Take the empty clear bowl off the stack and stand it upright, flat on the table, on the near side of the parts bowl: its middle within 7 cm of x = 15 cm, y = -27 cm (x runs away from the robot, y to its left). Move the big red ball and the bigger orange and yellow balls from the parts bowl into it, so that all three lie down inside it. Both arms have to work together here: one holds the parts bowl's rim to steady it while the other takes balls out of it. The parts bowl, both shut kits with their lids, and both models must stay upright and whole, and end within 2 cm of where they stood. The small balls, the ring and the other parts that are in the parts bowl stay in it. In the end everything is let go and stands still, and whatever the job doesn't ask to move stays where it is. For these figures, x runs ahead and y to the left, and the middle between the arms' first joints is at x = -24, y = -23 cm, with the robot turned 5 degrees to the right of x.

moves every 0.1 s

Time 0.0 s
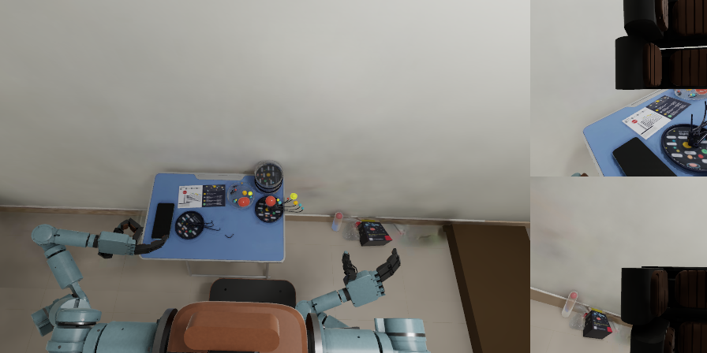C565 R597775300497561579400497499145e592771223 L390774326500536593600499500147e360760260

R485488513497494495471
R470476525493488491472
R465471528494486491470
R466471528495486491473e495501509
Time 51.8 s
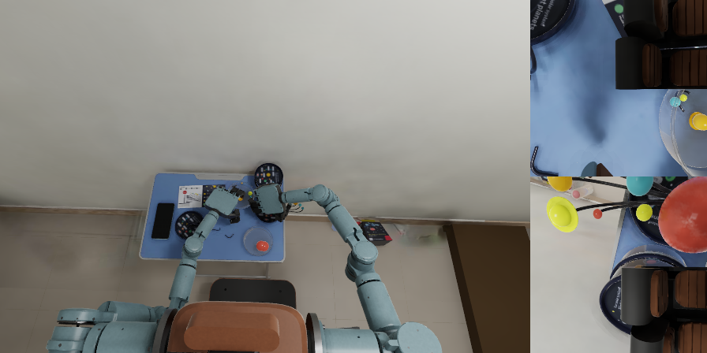C565 R521798362552570549584467458137e584731295 L475808354491597477503523597107e434762249

L500500497
L499500498
L499500497
L500500497
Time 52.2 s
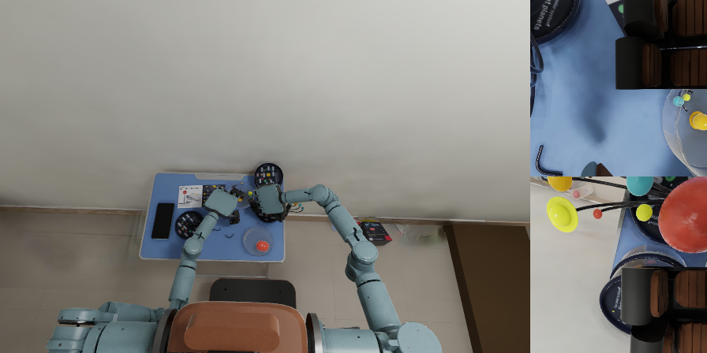C565 R521798362552570549584467458137e584731295 L475808353491597477503523597107e434762247

L500500497e494503500
L499500498e493504500
hold
hold
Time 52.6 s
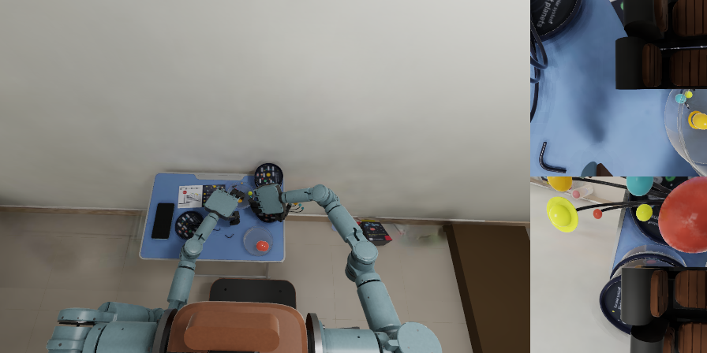C565 R521798362552570549584467458137e584731295 L475808352492597477503524597107e433763247

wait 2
L502493504
L505486510
L506484518501506500473
L505484523502513501473
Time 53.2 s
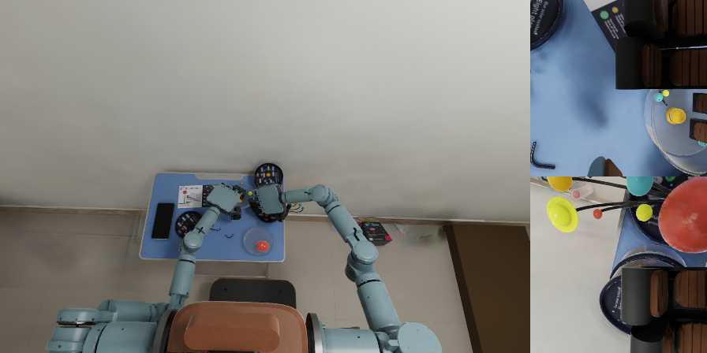C565 R521798362552570549584467458137e584731295 L477803357489597478510523597080e434761254

L503483526503514502473
L503483527503514502476
L503482527503514503471e472491544
L504484526503514502475e475485543
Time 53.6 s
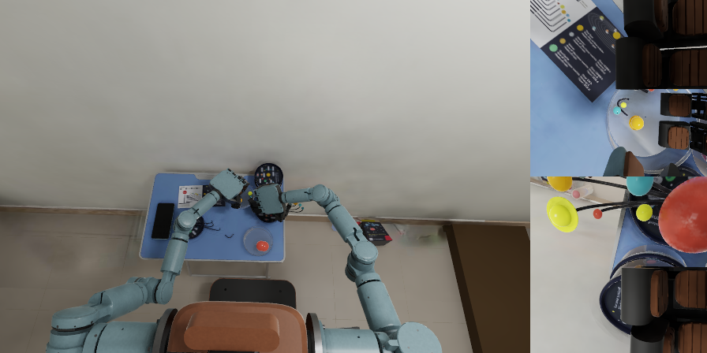C565 R521798362552570549584467458137e584731295 L479796368482597485530520593027e425758270

L500490516502508502500
L500496504
hold
hold
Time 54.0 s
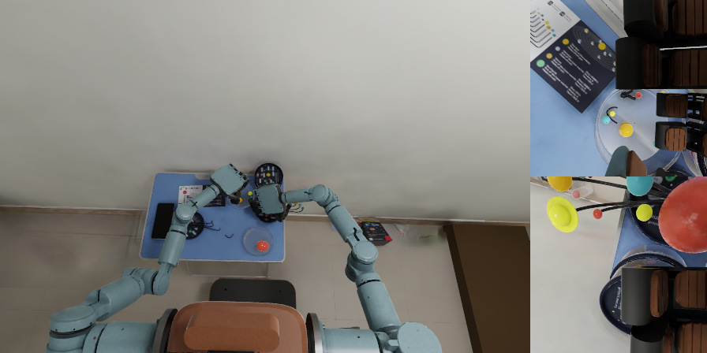C565 R521798362552570549584467458137e584731295 L480794371481597487534519592024e422756276

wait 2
L500506500
L500512500501499499500
L500514500
L501515498
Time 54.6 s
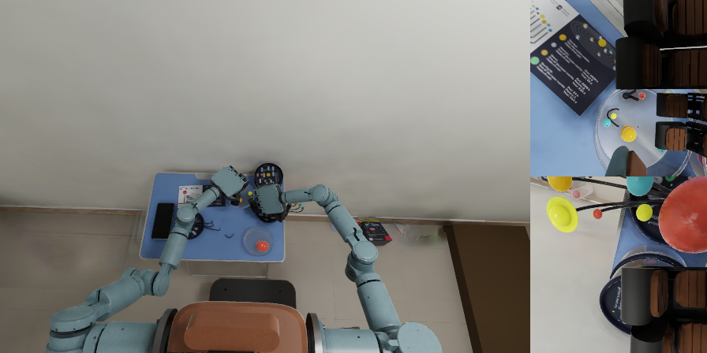C565 R521798362552570549584467458137e584731295 L479799371481597488534518592025e423756275

L501513499499499500500
L500512500500498500500
L500511500
L501511499
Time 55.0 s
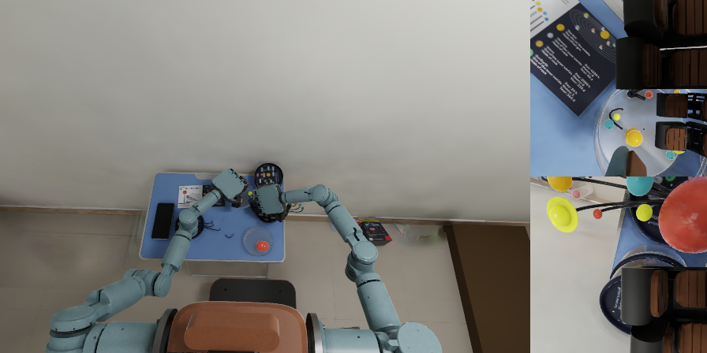C565 R521798362552570549584467458137e584731295 L479805371481597488532517593025e424756274

L501509499
L501507499
L501506501
L501506502
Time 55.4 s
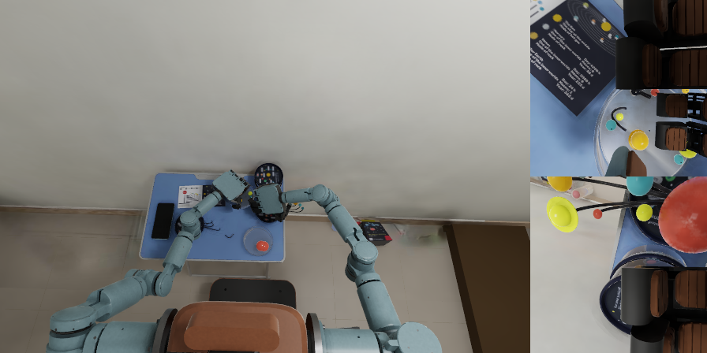C565 R521798362552570549584467458137e584731295 L480808371481597488532518593025e425755275

L501505502
L501504502
L501504502
L501504501
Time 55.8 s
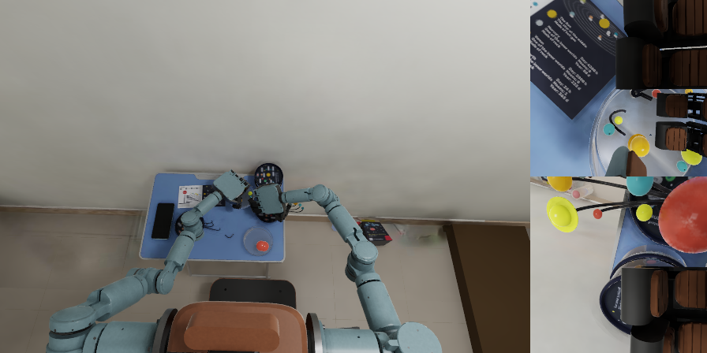C565 R521798362552570549584467458137e584731295 L480810372481597488532518593025e426754276

L501503501
L501503501
L501503501
L500502501
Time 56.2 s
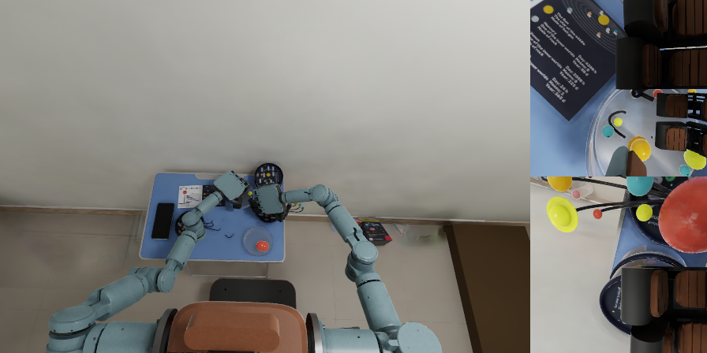C565 R521798362552570549584467458137e584731295 L480812372481597488532518593025e427752277

L500501501
L501502501
L501502500
L500501500
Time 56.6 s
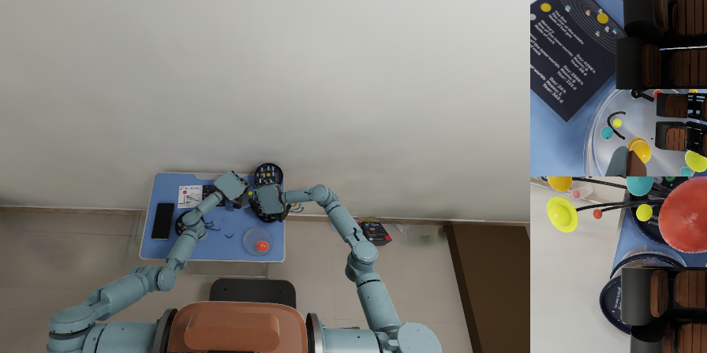C565 R521798362552570549584467458137e584731295 L480813373481597488532518593025e428751278

L500502501
L500502500
L501502500
L500502501
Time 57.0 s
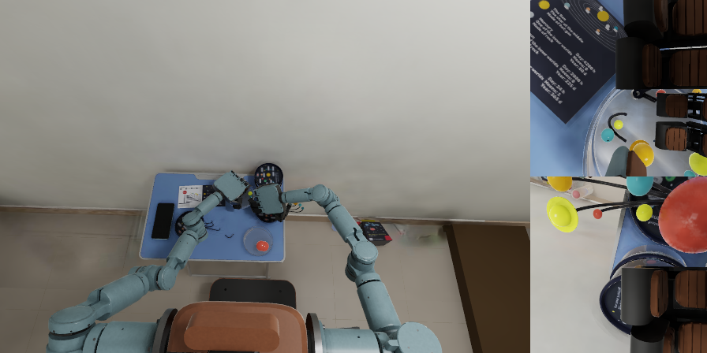C565 R521798362552570549584467458137e584731295 L480814373481597488532518593025e428751279

L501502500
L500502500
L500502500
hold
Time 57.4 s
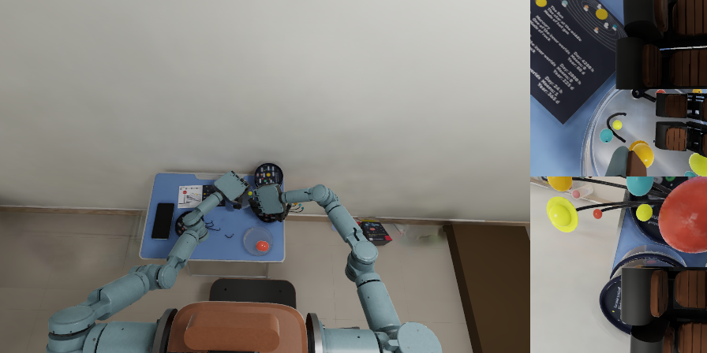C565 R521798362552569549584467458137e584731295 L480814373481598488532517593024e428750280

hold
hold
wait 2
L501501500
L501501499
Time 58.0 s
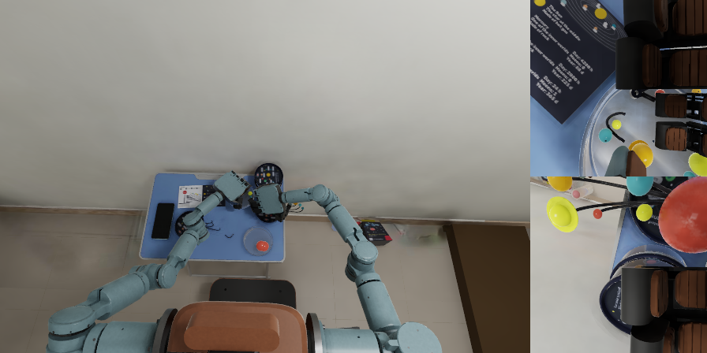C565 R521798362552569549584467458137e584731295 L480814373482598488532517593024e429750280

L501500497
L500500497
hold
hold
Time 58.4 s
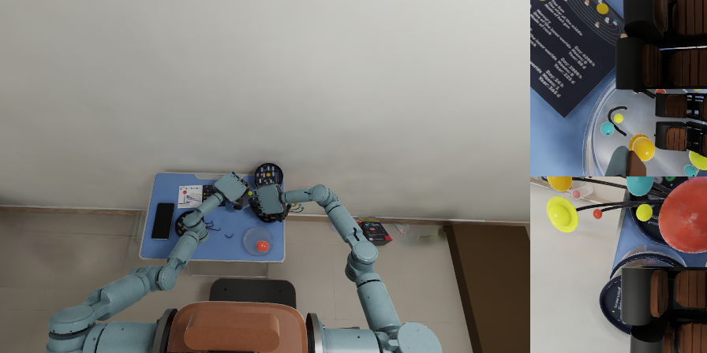C565 R521798362552570549584467458137e584731295 L481814372482598488532518593024e429751279

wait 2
L499500501
L498500501
L498500501
L497500501
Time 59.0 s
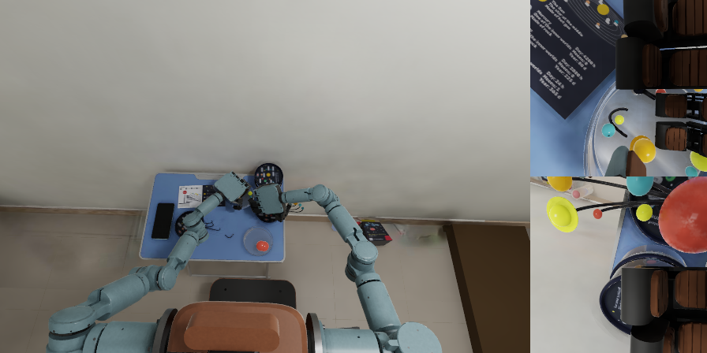C565 R521798362552570549584467458137e584731295 L480814372482598488532518593024e428751279

L498501500
L499503500
L500502500
L500502500
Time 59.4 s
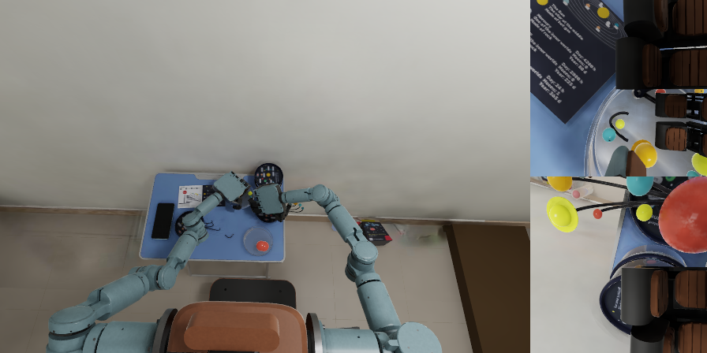C565 R521798362552570549584467458137e584731295 L480815373481598489532517593024e428751279

hold
hold
hold
hold
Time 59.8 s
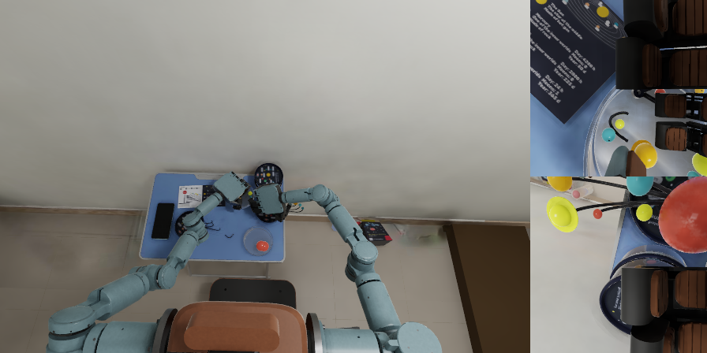C565 R521798362552570549584467458137e584731295 L480815373481598489532517593024e428750279

L500500500500499500490
L500500500500499500490
hold
hold
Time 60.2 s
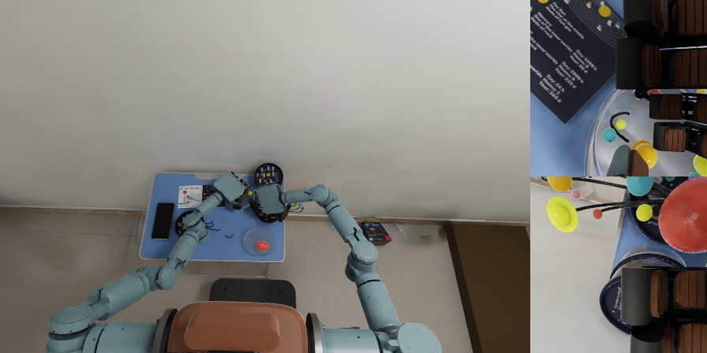C565 R521798362552570549584467458137e584731295 L480815373482598488532517593017e429751279

hold
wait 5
L500498500
L500495500500501500500
L500493500
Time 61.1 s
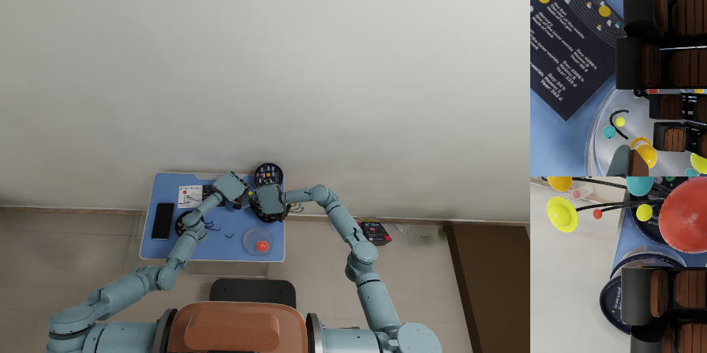C565 R521798362552570549584467458137e584731295 L480814372482598487532518593017e428751278

L499493500
L500496500
hold
hold
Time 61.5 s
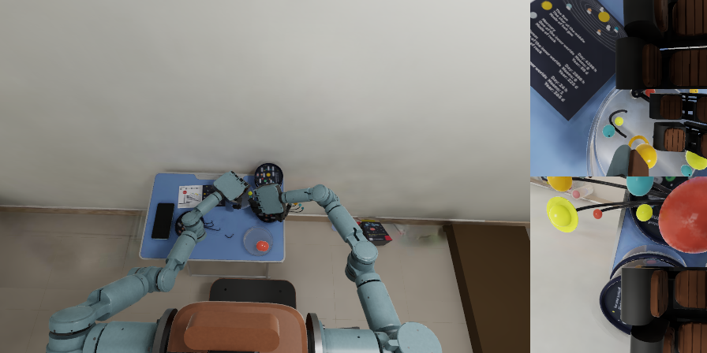C565 R521798362552570549584467458137e584731295 L480812372482598488532518593017e427753277

hold
L500488500
L500476500
L493473484503501503500
L487473467504502504500
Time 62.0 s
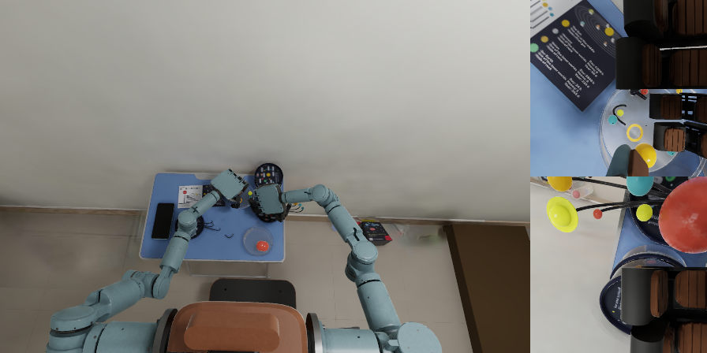C565 R521798362552570549584467458137e584731295 L478802368482598488532517593017e422759271

L486476458505503506500
L488474460505502504500
L497476461504502504500
L506474461504501504500
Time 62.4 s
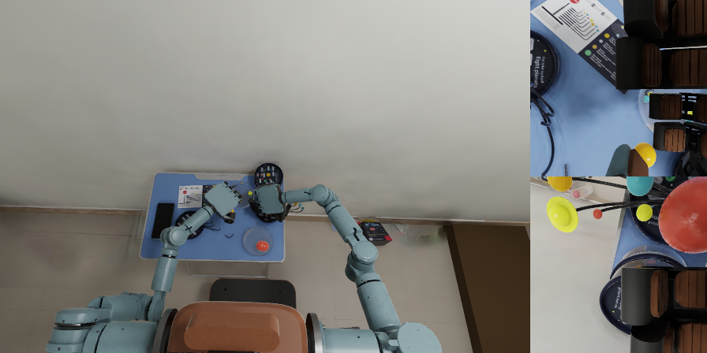C565 R521798362552570549584467458137e584731295 L475791350475597495534514593017e419767255

L515473462504501503500
L520474463504502503500
L522475463504502503500
L522473463504502503500
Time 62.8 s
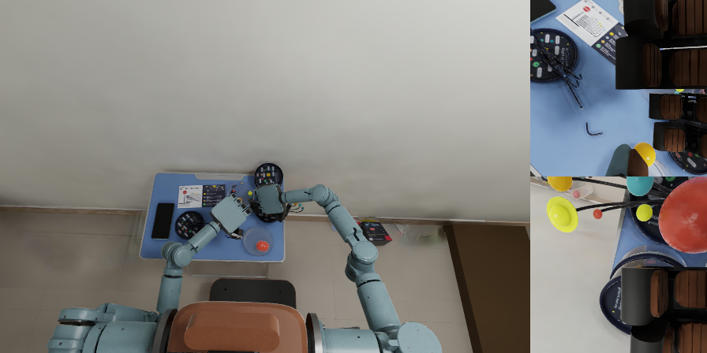C565 R521798362552570549584467458137e584731295 L483780334470595502536510593017e427766242

L513486478
L504497495
hold
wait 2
L502503500e499501500
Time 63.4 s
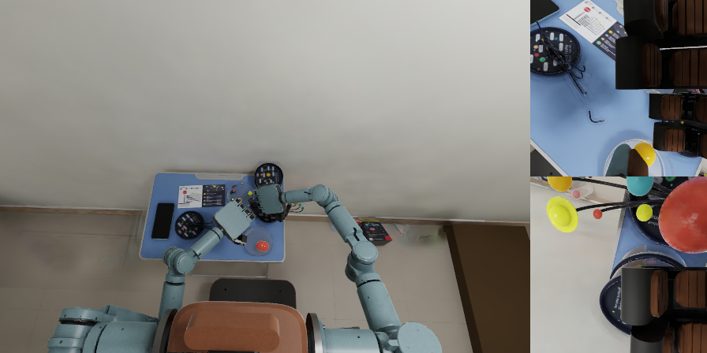C565 R521798362552570549584467458137e584731295 L485777330470595503537509593017e429765238

L508514499499499500500e492503501
L514527497499498501500e484507503
L517537495e478508504
L517544492501500502500e475508505
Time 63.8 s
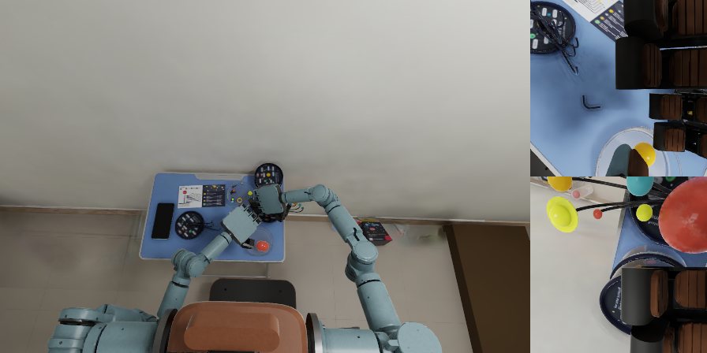C565 R521798362552570549584467458137e584731295 L491790328469595501534510594017e422768239

L514547488502501503500e474508505
L510544486503503503500e475506505
L506537487503504502500e479504505
L502523491502503502500e487502503
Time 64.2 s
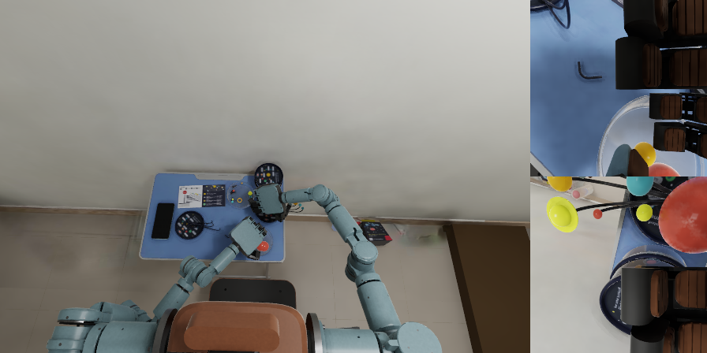C565 R521798362552570549584467458137e584731295 L496807323467594505537508593017e413770241

L500509496e495501501
hold
hold
hold
hold
